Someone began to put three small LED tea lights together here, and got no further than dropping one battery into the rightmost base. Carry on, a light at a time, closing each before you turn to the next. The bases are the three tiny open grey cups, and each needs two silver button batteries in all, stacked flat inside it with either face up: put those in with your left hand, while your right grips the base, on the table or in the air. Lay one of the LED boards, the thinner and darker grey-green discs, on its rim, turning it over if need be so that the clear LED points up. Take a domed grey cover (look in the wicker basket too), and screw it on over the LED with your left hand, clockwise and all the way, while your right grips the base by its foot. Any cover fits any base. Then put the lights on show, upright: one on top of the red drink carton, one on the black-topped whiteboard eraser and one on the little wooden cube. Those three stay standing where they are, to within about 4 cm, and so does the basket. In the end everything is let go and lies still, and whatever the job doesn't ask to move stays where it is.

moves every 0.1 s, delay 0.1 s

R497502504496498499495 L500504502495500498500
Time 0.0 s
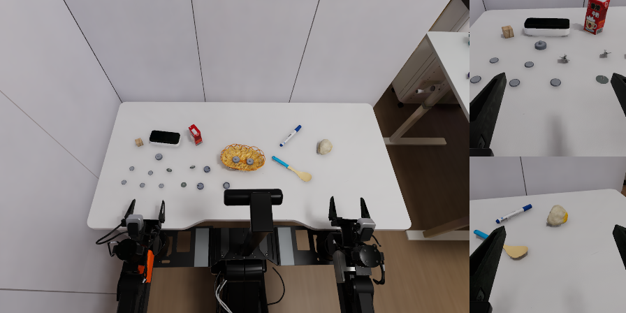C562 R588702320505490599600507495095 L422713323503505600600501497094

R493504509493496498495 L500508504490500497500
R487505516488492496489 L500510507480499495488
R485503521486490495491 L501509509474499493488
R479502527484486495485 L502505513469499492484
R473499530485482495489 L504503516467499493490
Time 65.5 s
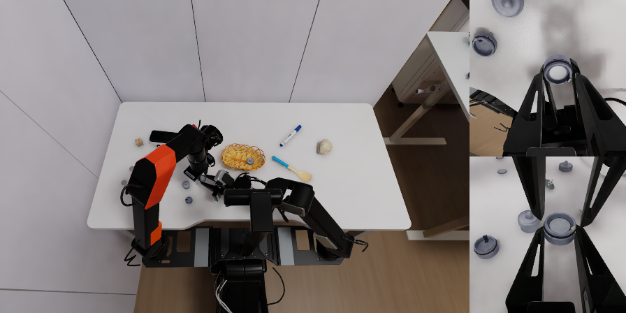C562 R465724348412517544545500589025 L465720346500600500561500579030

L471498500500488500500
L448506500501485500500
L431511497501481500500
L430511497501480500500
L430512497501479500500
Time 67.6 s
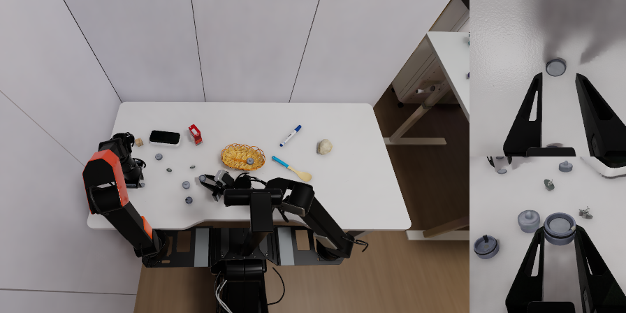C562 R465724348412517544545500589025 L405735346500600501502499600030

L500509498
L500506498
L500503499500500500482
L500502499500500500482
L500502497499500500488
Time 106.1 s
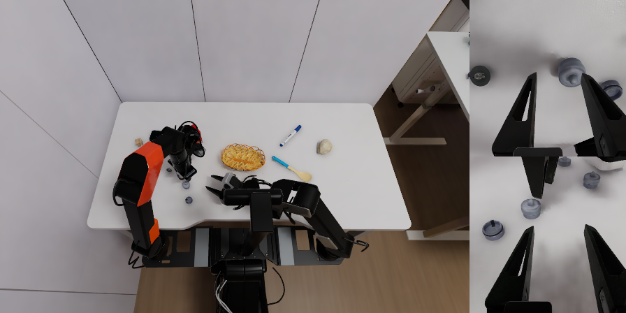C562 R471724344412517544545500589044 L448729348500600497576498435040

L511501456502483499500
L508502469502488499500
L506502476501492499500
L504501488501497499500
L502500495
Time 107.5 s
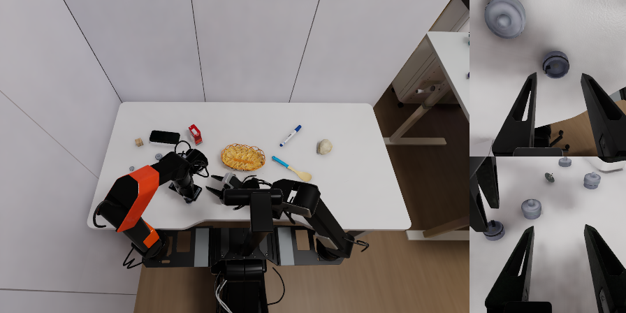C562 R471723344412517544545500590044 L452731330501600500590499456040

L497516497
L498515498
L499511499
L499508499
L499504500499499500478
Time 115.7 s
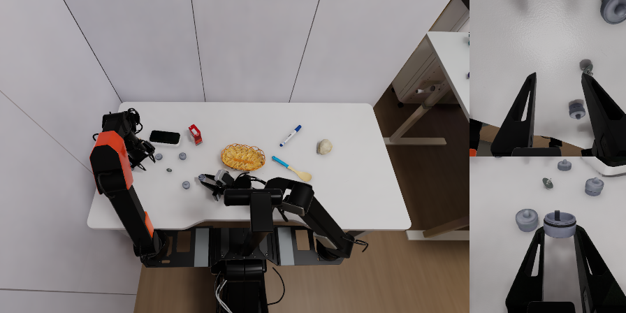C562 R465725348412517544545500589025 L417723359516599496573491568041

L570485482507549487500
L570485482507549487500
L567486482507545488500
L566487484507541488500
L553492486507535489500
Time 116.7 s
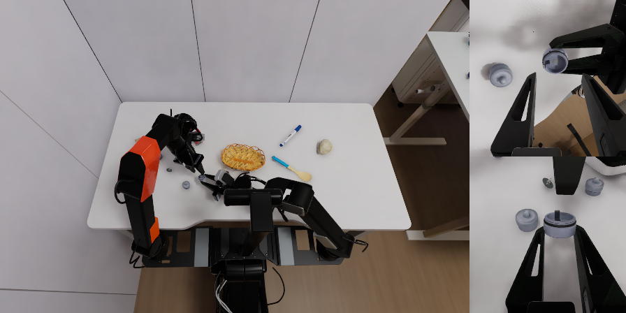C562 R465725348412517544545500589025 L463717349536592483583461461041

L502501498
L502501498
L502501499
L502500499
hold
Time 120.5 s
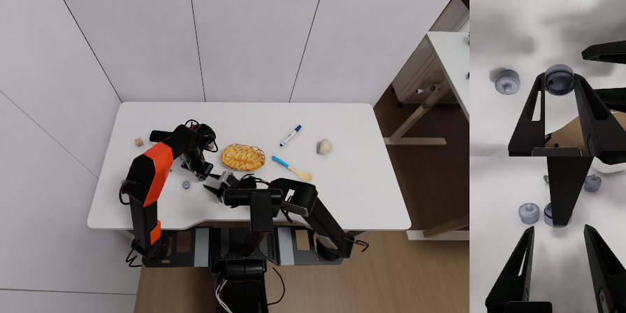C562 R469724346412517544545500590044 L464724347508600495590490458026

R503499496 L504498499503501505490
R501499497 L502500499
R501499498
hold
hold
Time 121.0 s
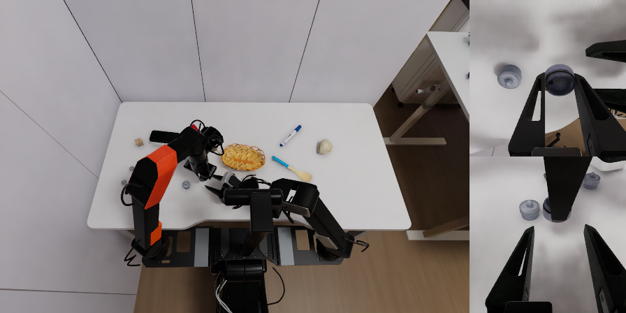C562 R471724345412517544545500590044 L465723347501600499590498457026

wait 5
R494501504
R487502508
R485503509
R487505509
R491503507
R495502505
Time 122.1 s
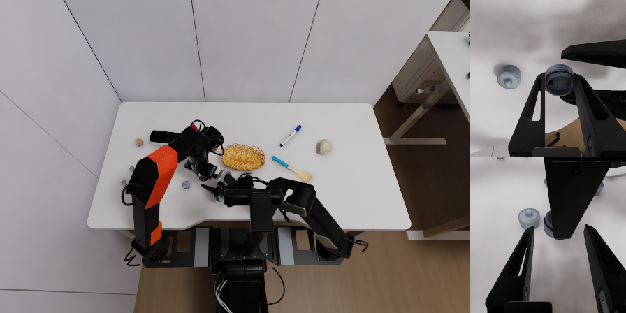C562 R466724347412516544544500590044 L465723347501600499590499457026

R498501502500501500460
R499502502500501500460
R499502501500500500469
R500503502499500500475
R500503501499500499475
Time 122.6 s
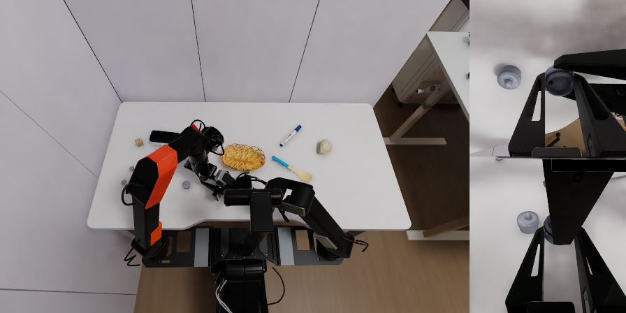C562 R465724348412516544545500589025 L465723347501600499590499457026

R500502501500500499475
R500502501
R500502501
hold
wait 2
L501500500500501500518
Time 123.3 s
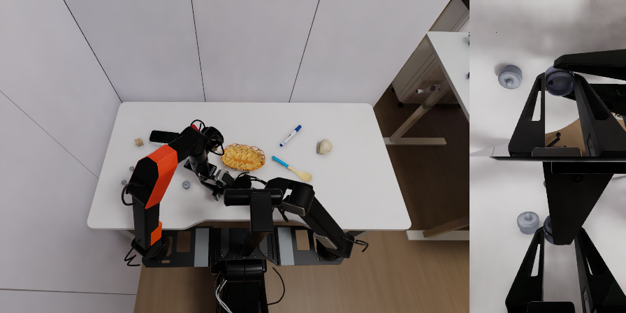C562 R465724348412516544545500589025 L465724347501600500590499457026

L501500500500501500518
L500500500500500500513
R500495500
R500495500
R500496500
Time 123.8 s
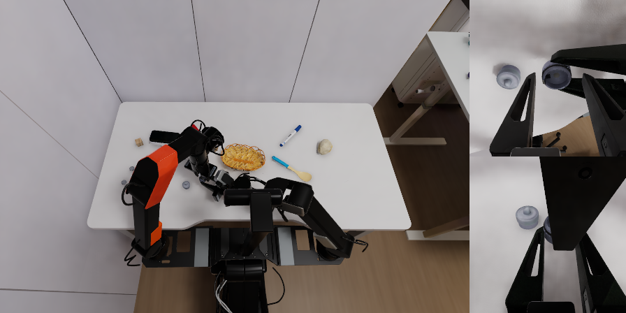C562 R465726348412518544545500589025 L465723347501600499590499456042

R500497500
R500498500 L499488500
L500476500
L488477505501489500500
L474485509501478500500
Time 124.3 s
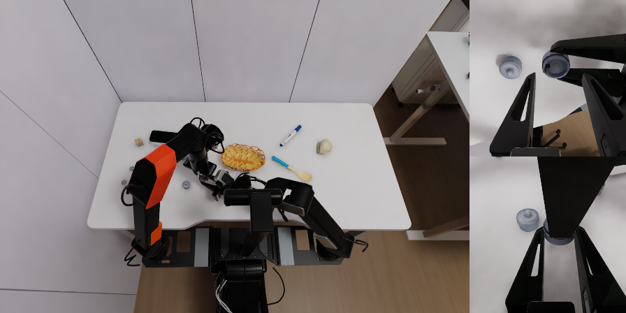C562 R465725348412517544545500589025 L465718347501600499591499459042

L451501513501464500489
L438511516502456500489
L431515515501453500493
L433513514500453500500
L433513514500453500500
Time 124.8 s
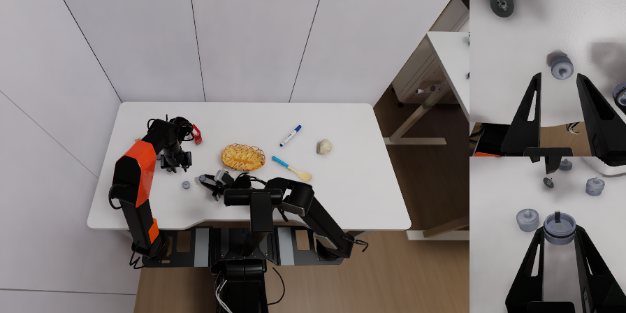C562 R465725348412517544545500589025 L441721353501600500597499523032

L434514515500453501500
L434515515500453501500
L434516515500453500500
L439516513499457500500
L443515512499461500500
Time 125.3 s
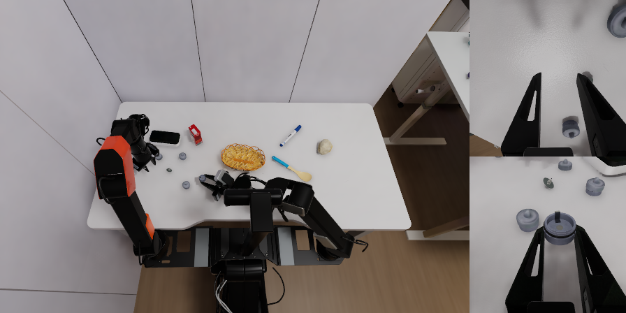C562 R465725348412517544545500589025 L412727359501600501551499586032

L453513512499468500500
L460512509499473500500
L471509507499481500500
L478507505499486500500
L488504503500492500500
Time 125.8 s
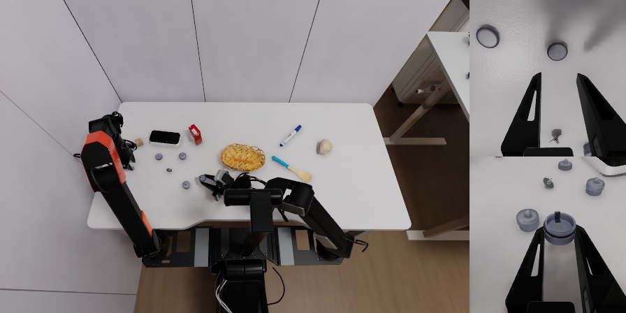C562 R465725348412517544545500589025 L393732364500600501506499600032

L495503500
hold
hold
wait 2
L499506499
L500511498
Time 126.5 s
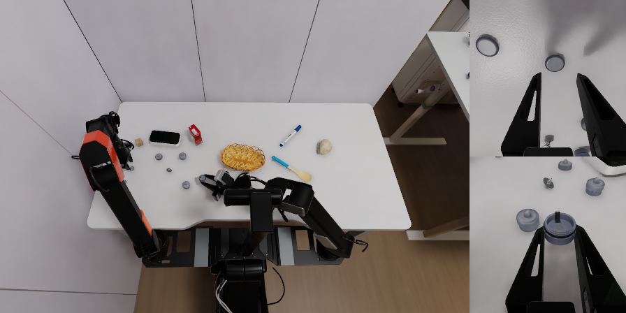C562 R465725348412517544545500589025 L391733364500600501502499600032

L501513497
L501512497
L500509499
L500506499
L500503500499500500480
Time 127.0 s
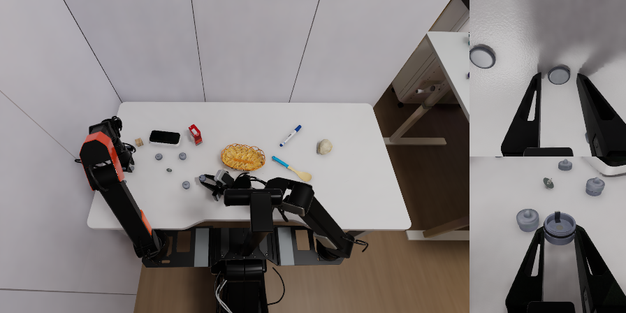C562 R465725348412517544545500589025 L392738364500600501502499600032

L500502499499500500480
L500502499499500500488
L500502499499500500494
L500502499499501500494
L500502499499501500494
L508494497499503500504
L515486495499506500500
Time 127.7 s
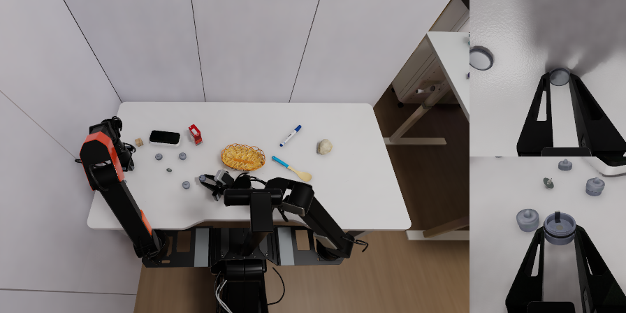C562 R465725348412517544545500589025 L392738364500600501502499600018

L536478492500511500500
L552472491502514501500
L566472488503517501500
L570475485503518500500
L572477483503518500500
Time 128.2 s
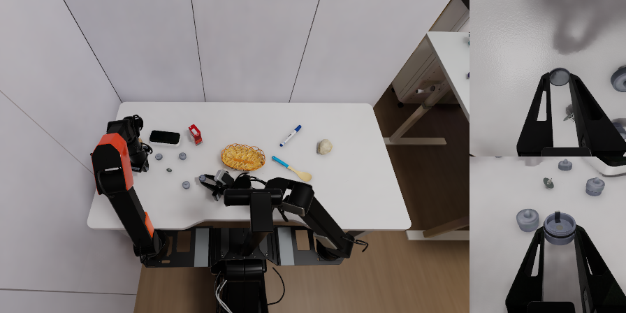C562 R465725348412517544545500589025 L412730359500600498520502598018

L572477483503519499500
L573478483503519499500
L573478484502519499500
L572479485502519498500
L571481485502517498500
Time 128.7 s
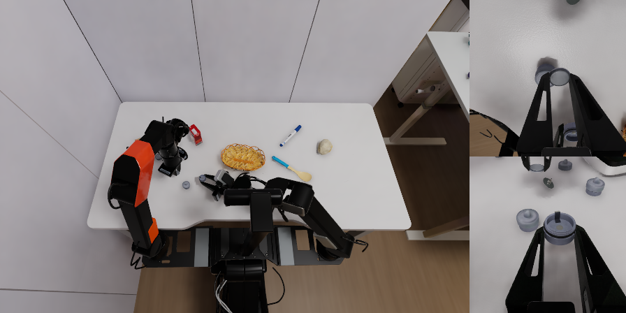C562 R465725348412517544545500589025 L445722351499600499546502589018

L557489488501514499500
L545496490500513499500
L525504495500507499500
L514509497
L507505499
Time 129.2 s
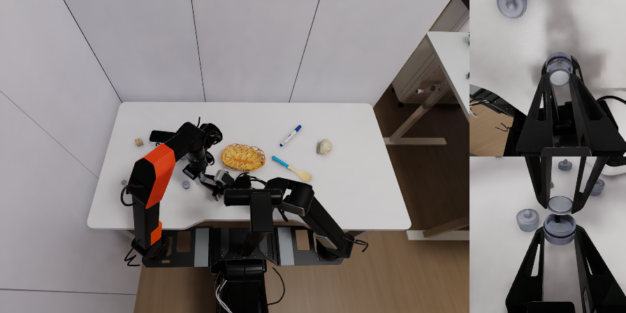C562 R465725348412517544545500589025 L465719347499600500561500579018

L503501499
L503499499
L502498499
L502498499
L502498500
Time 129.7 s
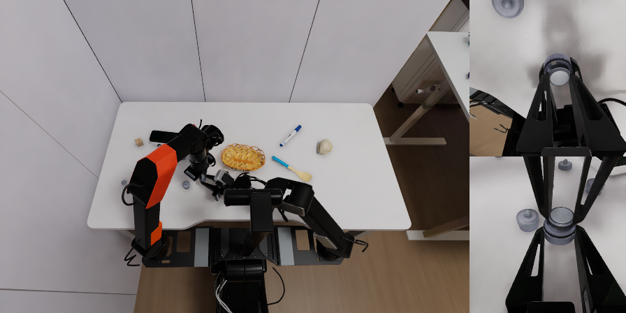C562 R465725348412517544545500589025 L466721346499600500561501579018

L502498500
L502498500
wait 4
L498500501
L497500501
L497500501
L498499501
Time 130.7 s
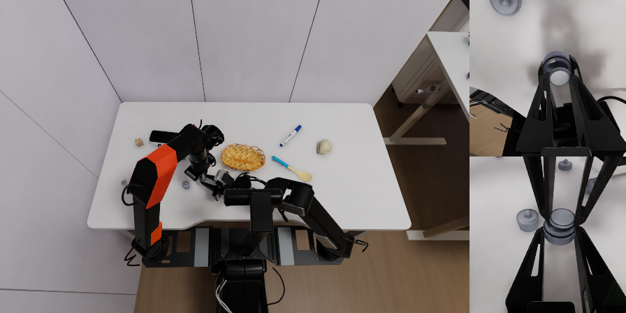C562 R465725348412517544545500589025 L466720346500600500562500579018

L498500500
hold
hold
hold
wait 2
L500500500500500500514
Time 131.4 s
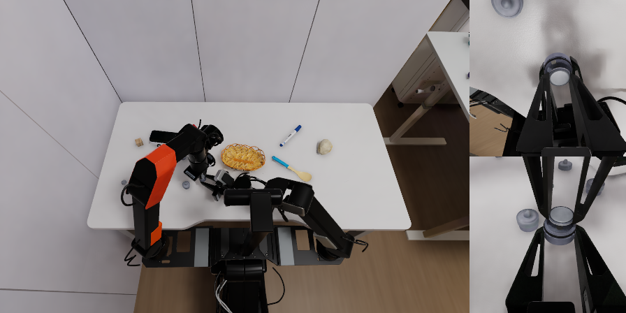C562 R465725348412517544545500589025 L466720346500600500562500579018

L500500501500500500513
L500500500500500500509
hold
hold
hold
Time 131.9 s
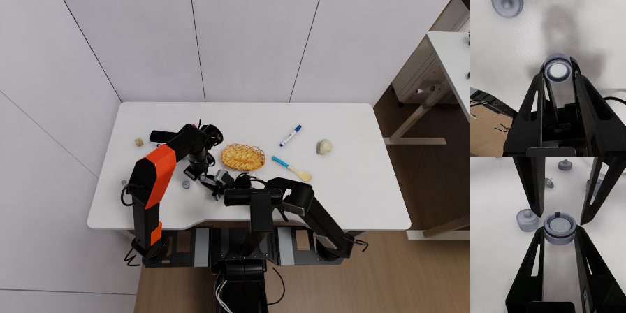C562 R465725348412517544545500589025 L465720346500600500562500579030

L497496500500495500500
L494491501500490500500
L467497501500483500500
L443504503501478500500
L426509501500472500500
L425510501501470500500
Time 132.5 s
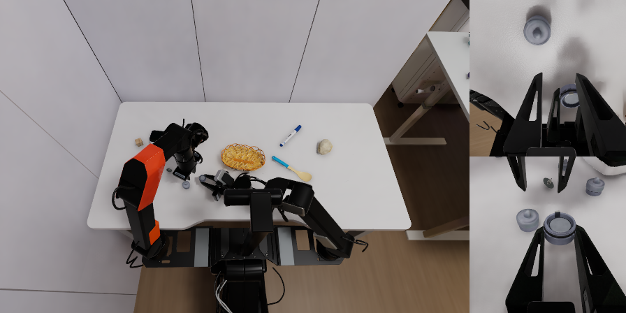C562 R465725348412517544545500589025 L452721347500600499541501591030

L425511501501470500500
L426512501500470500500
L426512501500470501500
L426513501500470501500
L430513500500472500500
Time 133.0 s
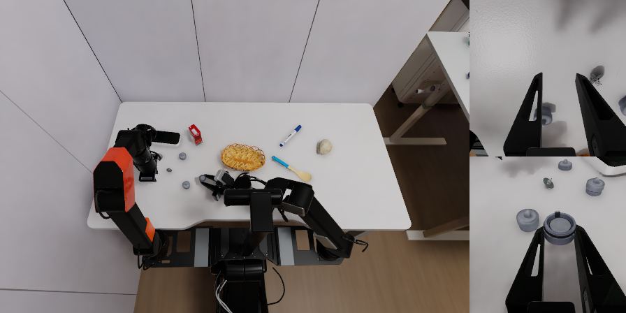C562 R465725348412517544545500589025 L418726348500600501493499600030

L433514500499473500500
L444514500498477500500
L453512501498481500500
L466509501499487500500
L474507500499490500500
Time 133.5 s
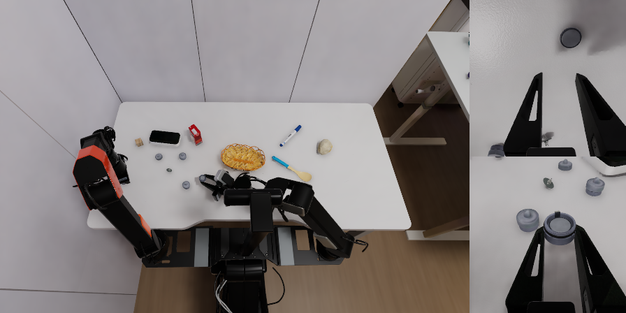C562 R465725348412517544545500589025 L392731349500600501457499590030

L486505500499495500500
L494503500
L498502500
hold
hold
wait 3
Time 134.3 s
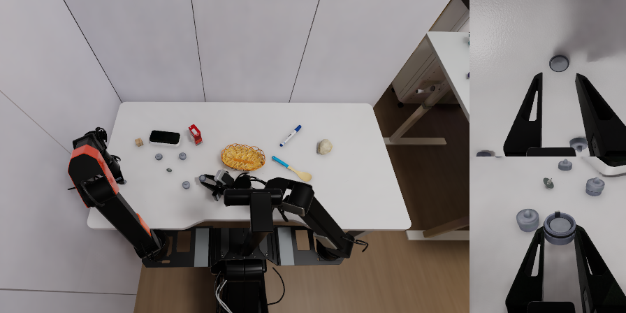C562 R465725348412517544545500589025 L387732349500600500452500588030

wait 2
L500505500
L500511501
L501514499
L501514498
L501510498
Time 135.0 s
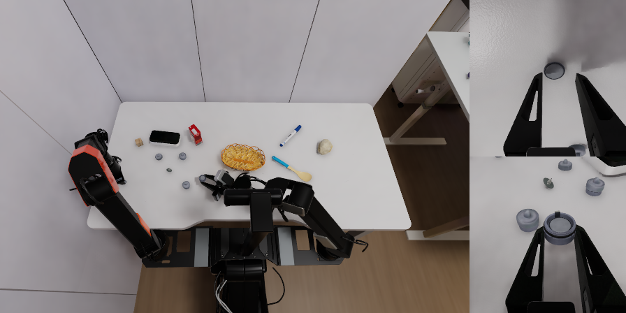C562 R465725348412517544545500589025 L386736350499600501452498587030

L501507498
L501504498499500500482
L502502498499500500482
L502501498499500499488
L502501497499500499494
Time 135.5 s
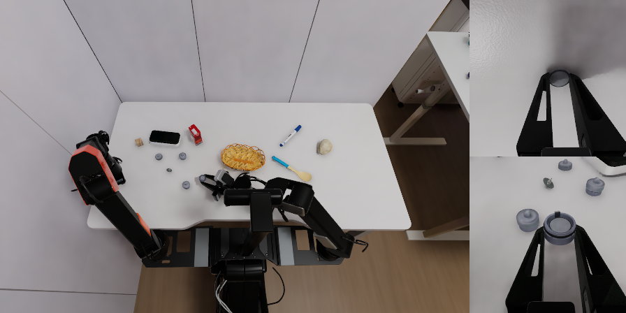C562 R465725348412517544545500589025 L386738350499600502451498587019

L502501497499500499494
L502501498499500499494
L509495497499504499504
L516488497499508499500
L531481500500516500500
L541476502502521501500
L556476503503525501500
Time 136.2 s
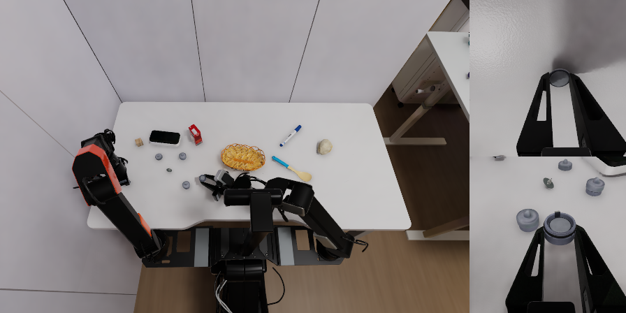C562 R465725348412517544545500589025 L394735347501600497463503593019

L565478502503526501500
L569480501503528500500
L568482500503528499500
L567483500502528499500
L568483500502528500500
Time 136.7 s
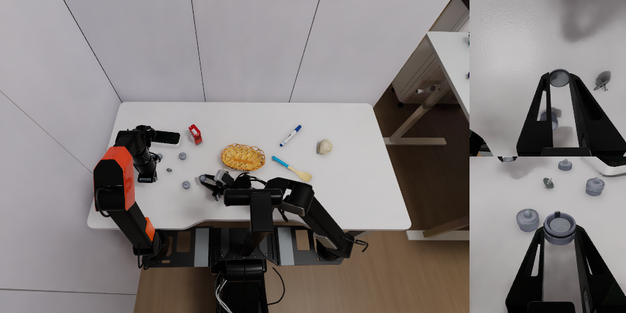C562 R465725348412517544545500589025 L423727347500600498506502600019

L568484500502528500500
L568485500502528499500
L566487500501526499500
L565488500500523499500
L550495500500519499500
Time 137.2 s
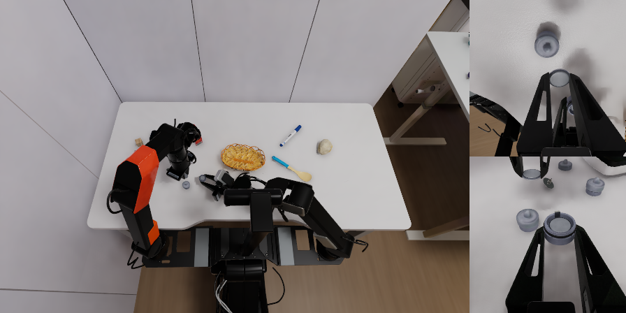C562 R465725348412517544545500589025 L453719347499600500547500588019

L536501500500515499500
L519507499500508500500
L512510500
L506506501
L503502500
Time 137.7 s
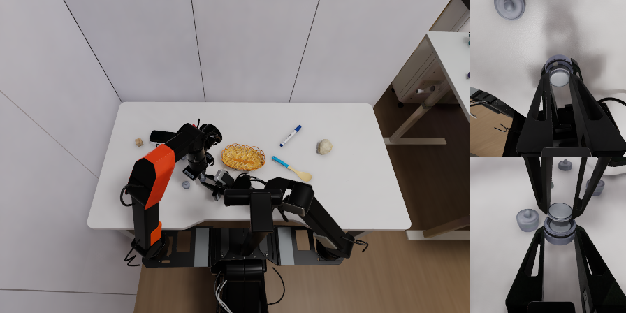C562 R465725348412517544545500589025 L465720346500600500561500579019

L502500501
L502500501
L502500501
L502499501
hold
hold
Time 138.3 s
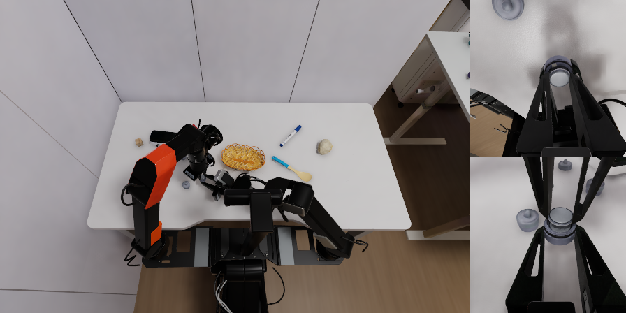C562 R465725348412517544545500589025 L465721346500600500561500579019

hold
L500500500500500500518
L500500500500500500518
L500500500500500500512
hold
hold
